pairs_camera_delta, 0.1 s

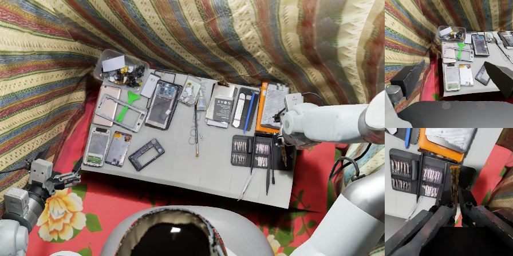R 280 47 1305, 2 21 98, 99 -14 1, 10. L -345 66 1140, 24 -62 75, 96 27 -8, 92. Camera 1369, -1 -23 -97

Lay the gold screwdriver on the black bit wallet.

R: position x=+22 y=+16 z=-12 rotation rx=-1.0 ry=+0.0 rz=+2.1 grip=-10
